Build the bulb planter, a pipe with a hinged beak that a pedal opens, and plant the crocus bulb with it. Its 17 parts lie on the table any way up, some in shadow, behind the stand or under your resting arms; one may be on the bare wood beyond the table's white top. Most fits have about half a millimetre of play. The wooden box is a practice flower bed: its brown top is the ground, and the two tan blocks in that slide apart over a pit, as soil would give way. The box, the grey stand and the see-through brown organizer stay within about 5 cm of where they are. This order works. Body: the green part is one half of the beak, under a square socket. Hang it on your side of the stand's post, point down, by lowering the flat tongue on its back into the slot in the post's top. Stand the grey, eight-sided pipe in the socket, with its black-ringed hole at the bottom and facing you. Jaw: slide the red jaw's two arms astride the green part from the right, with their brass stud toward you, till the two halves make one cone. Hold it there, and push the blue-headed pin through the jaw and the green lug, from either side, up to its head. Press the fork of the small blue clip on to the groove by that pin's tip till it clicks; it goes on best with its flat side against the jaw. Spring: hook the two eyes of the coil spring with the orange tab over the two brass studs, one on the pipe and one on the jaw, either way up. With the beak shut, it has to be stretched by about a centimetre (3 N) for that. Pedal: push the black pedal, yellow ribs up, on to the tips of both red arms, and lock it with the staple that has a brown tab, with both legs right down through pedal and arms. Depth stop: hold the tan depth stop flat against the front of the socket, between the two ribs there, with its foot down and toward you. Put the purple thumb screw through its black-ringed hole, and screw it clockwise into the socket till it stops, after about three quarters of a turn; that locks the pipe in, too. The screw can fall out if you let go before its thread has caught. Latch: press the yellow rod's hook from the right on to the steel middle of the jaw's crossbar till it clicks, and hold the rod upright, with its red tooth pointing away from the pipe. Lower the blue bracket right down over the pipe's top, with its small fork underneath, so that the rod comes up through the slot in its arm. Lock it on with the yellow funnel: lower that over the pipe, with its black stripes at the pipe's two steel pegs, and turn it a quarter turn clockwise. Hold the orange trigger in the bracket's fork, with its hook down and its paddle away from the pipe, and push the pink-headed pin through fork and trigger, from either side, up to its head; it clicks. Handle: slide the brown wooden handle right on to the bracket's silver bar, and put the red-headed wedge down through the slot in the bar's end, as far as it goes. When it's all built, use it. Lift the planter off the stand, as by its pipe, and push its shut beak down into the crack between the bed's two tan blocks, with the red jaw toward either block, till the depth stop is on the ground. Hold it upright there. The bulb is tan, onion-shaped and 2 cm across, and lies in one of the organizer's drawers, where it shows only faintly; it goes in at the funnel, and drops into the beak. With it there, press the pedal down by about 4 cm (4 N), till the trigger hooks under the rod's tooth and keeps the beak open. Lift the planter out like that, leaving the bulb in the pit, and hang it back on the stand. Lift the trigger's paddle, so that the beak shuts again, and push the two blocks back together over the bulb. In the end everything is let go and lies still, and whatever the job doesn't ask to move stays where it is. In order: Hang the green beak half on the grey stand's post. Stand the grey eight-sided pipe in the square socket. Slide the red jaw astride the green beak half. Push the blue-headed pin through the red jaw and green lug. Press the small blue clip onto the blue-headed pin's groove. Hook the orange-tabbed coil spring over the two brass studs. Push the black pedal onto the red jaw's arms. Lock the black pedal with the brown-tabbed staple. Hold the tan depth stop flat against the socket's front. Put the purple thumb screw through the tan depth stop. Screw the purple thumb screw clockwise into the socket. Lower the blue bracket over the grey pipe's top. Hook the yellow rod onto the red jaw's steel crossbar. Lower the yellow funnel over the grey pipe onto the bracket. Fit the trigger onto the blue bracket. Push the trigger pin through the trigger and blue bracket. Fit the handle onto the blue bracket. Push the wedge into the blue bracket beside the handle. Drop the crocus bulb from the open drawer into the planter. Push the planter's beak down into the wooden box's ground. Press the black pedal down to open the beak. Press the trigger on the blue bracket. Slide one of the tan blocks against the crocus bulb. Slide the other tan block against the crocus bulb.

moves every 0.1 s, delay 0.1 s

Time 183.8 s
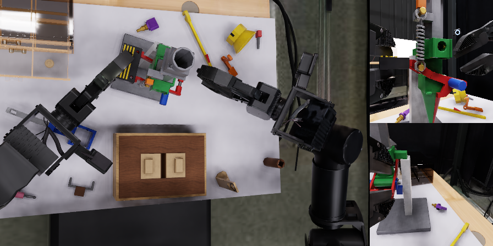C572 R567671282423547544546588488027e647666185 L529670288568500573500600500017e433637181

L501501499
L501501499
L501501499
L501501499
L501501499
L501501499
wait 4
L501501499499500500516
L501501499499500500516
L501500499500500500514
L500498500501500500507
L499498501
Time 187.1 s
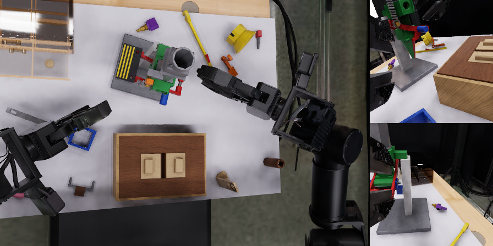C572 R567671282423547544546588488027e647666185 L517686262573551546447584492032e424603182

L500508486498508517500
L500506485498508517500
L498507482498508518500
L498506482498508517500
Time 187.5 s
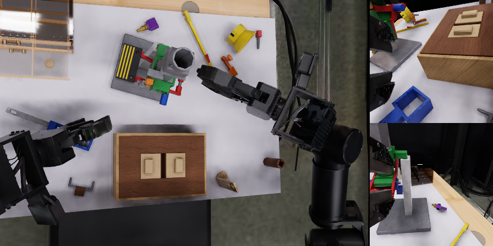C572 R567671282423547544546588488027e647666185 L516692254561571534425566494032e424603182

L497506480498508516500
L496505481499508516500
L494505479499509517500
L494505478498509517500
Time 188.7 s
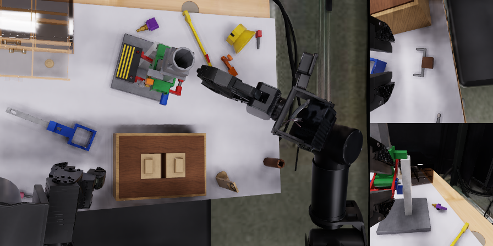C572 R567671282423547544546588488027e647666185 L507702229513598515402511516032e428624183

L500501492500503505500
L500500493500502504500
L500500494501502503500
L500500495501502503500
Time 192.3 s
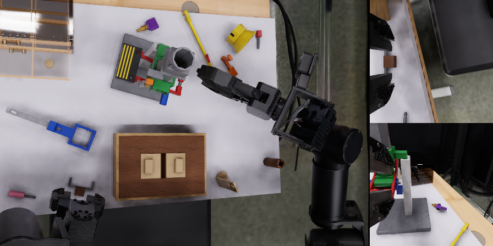C572 R567671282423547544546588488027e647666185 L506710214503599514402500521037e429627179

L500508499
L501507498
L501504498
L501502498
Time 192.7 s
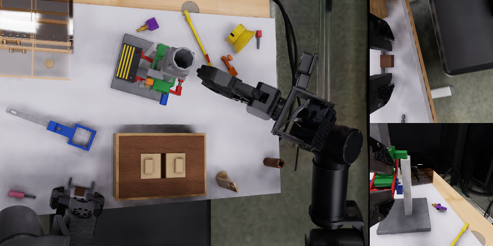C572 R567671282423547544546588488027e647666185 L506712214503599514402500521037e429628179

L500501498
L500501498
L500501498
L500501498
hold
L500501499500500500463
L500501500500500500463
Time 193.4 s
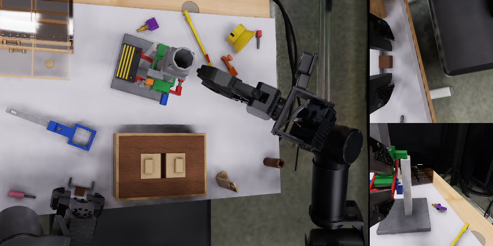C572 R567671282423547544546588488027e647666185 L506713214503599513402500521030e429629179

L500500500500500500471
L501499499500500499480
L501498500500500499480
L499498500500500500480
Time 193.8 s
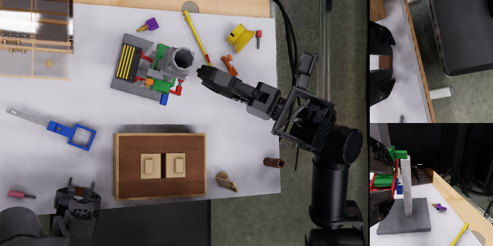C572 R567671282423547544546588488027e647666185 L506712214503599513402500521021e429628179

hold
Le502504500
Le502505500
hold
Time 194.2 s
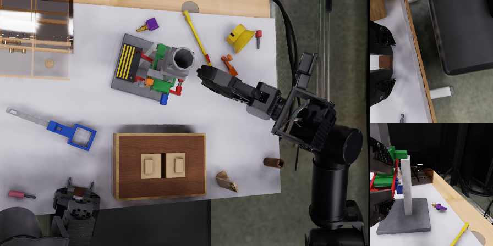C572 R567671282423547544546588488027e647666185 L506712214503599514402500521021e429628179

hold
hold
L500487500
L499473499
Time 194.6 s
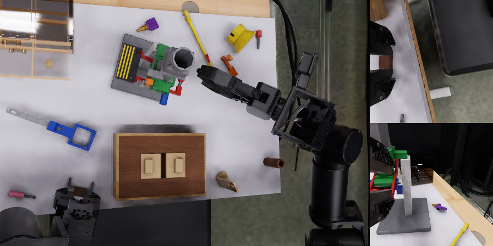C572 R567671282423547544546588488027e647666185 L506711213503599513402501521021e428627179

L501473507497496497490
L504480513493492494490
L506483519491489493490
L507483520491487492490
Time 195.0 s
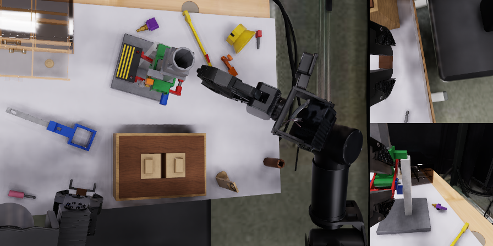C572 R567671282423547544546588488027e647666185 L508701215510599503401509512021e427623181

L508483521491486491490
L507482520490487491490
L507481520490487491490
L508480519490487491490
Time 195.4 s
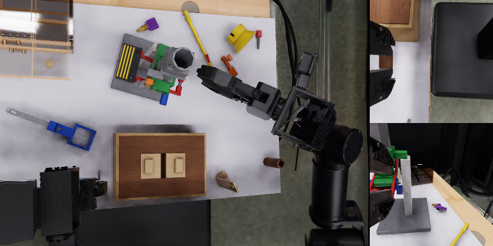C572 R567671282423547544546588488027e647666185 L511694222523597491403522491021e427622184

L508479519490487491490
L508478520490487491490
L507478521489487491490
L507478521489487491490
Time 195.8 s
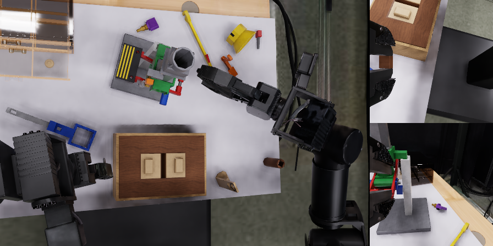C572 R567671282423547544546588488027e647666185 L515686228538590481410532469021e428623186

L507478521489487490490
L507477521489488490490
L506478522488488491490
L506477523488488491490
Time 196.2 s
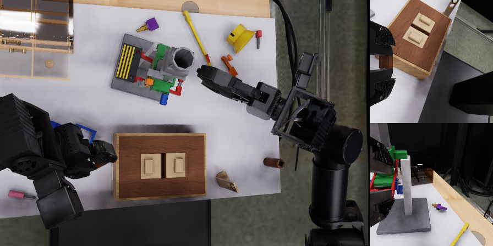C572 R567671282423547544546588488027e647666185 L518677236554580474422536449021e429626188

L506477524488489490490
L505478524488489490490
L505478525488489491490e505505511
L504478526488489491490
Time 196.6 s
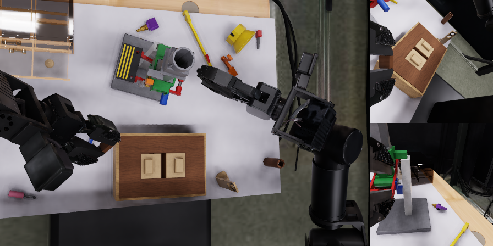C572 R567671282423547544546588488027e647666185 L520668245569567471437535431021e432630192

L504479527487490490490
L504480527486490490490
L505481528486491490490
L505481529487491490490
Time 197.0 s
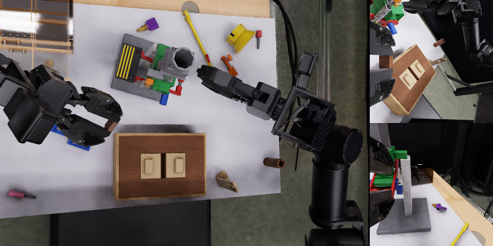C572 R567671282423547544546588488027e647666185 L521660255581550470452528417021e435634197

L506483531486491490490e510505517
L506485532486491491490e510503519
L509490534486491491490
L512493535486492491490
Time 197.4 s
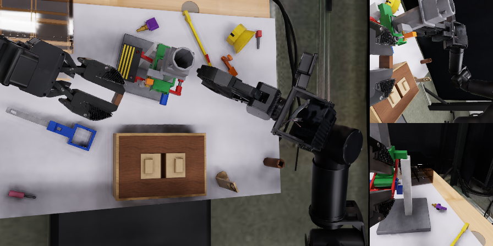C572 R567671282423547544546588488027e647666185 L524654268591532473466517407021e439637203

L509496523491495494490
L509497519493497496490
L510499519493497496490
L512500518493497496490
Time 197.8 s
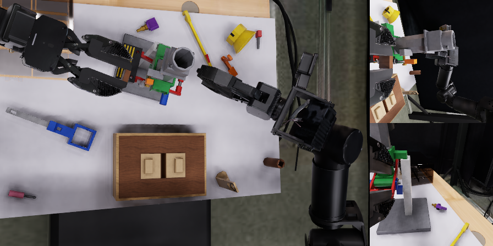C572 R567671282423547544546588488027e647666185 L527653277594522475473507404021e445640210

L509499515494498497490e507498512
L507499513495498498490e505496511
L504499508
L503503504
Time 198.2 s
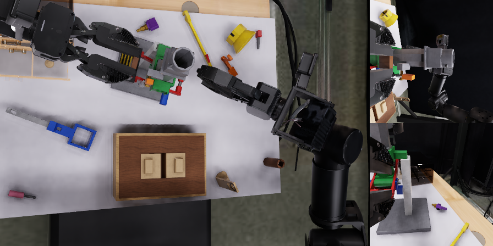C572 R567671282423547544546588488027e647666185 L530653282596517476476501403021e448641213

L502505504499499499490
L503507503
L503507503498500500490
L503508503
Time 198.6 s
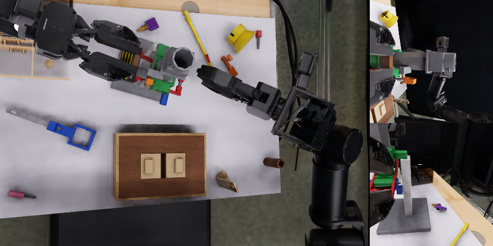C572 R567671282423547544546588488027e647666185 L531655283596516477476500403021e449641214

L502507503498500500490
L501503502
hold
hold
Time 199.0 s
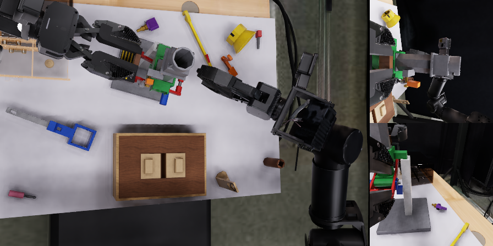C572 R567671282423547544546588488027e647666185 L531657284596515477477498403021e451642215

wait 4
L500503500500500499490
L501506500499500498490
L501507500498500498490
L501504499
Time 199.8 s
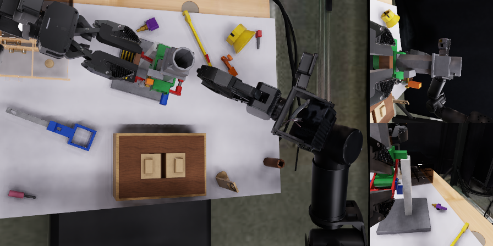C572 R567671282423547544546588488027e647666185 L532658284596514476476498403021e452643215

hold
hold
hold
hold
L501501500
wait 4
L499501500
L499500500500499501490
hold
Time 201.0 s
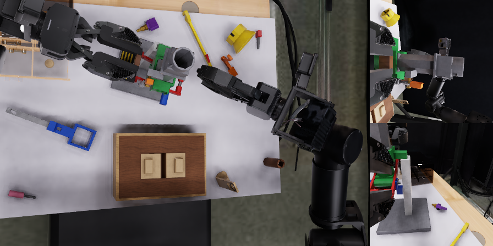C572 R567671282423547544546588488027e647666185 L532659284596513477477497403021e452643215

hold
hold
hold
L499500501
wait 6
L500499500501501500490
hold
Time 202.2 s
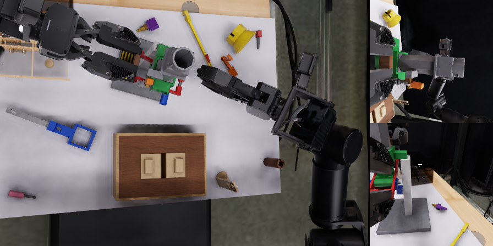C572 R567671282423547544546588488027e647666185 L532659284596514477477497403021e452643215

hold
hold
hold
L501501499
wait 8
L500501500
L500503500
L500504500
L500505500
